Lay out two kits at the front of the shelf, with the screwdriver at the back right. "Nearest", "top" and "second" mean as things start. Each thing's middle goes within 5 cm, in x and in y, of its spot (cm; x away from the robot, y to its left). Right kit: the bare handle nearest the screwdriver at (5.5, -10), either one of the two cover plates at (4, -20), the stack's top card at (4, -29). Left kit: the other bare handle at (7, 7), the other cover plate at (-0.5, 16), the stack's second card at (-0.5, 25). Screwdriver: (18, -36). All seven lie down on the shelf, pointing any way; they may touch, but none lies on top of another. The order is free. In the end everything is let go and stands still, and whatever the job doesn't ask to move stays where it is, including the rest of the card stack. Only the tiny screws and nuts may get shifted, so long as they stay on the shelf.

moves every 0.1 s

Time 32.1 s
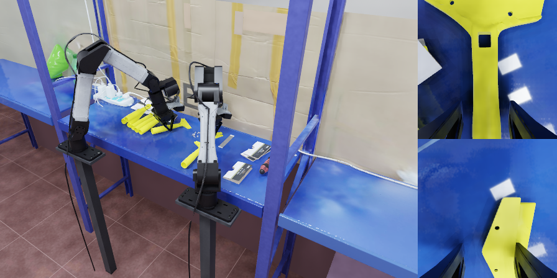C532 R498687557506600504554501416048 L450687569520597513556500417046

R501506494 L500505500
R501506494 L499506499
R501506494 L499505499
R501505494 L499506499
R501505494 L499505499
R501505494 L499505499
R501505494 L499505499
R501505494 L499505499
R501505494 L499505499
R501505494 L499505499
R501505494 L500504499
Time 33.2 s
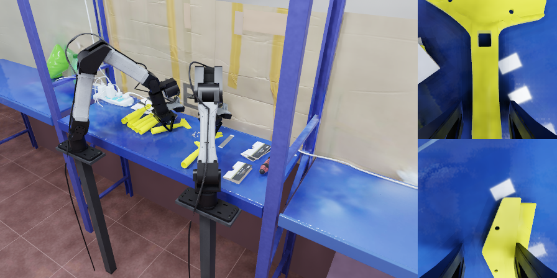C532 R498687557506600505554501416048 L450688568519597513556500417046

R501505494
R501505494
R501505494
R501505494
R501505494498501500495 L500499500500499500495
R501505494498501500495 L501499500500499500495
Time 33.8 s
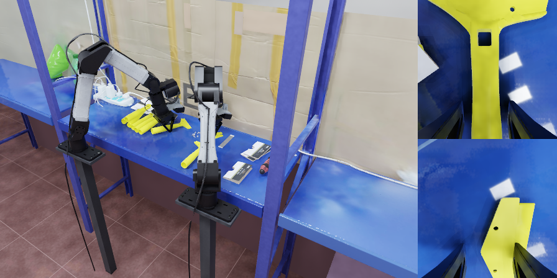C532 R498687557506600504554500416045 L450688568519597513556500417044

R500505495498500500490 L501500500500499500490
R500505496499500500490 L500500500500500500490
R499505497499500500490 L501499500500500500490
R498504498499500500490 L501499500500500500490
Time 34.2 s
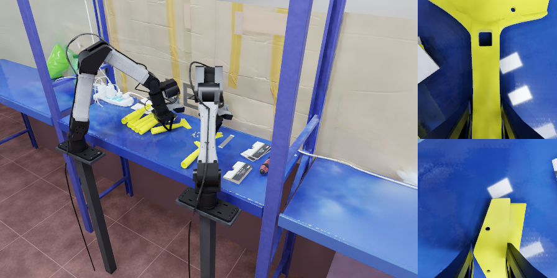C532 R499688555507600502553498415031 L450688569519597513556500417029

R497504499500500500490 L501499500500499500490
R498504500500500500490 L501499500500499500490
R498504501501500501495 L501499499500500500490
R498504501501500501495 L501499499500500500495
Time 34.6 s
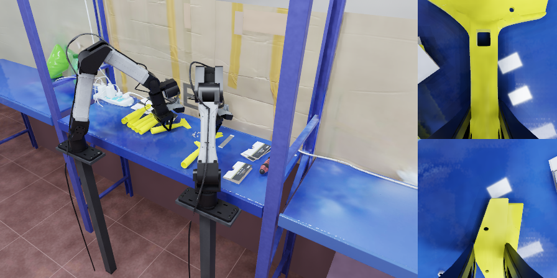C532 R499688555507600502553498415029 L450688569519597513556500417025

R497504501501500501495 L501499500500500500495
R497494501501500501505 L503491496500499500495
R497484500 L505483492500499500505
R498469496 L505468491
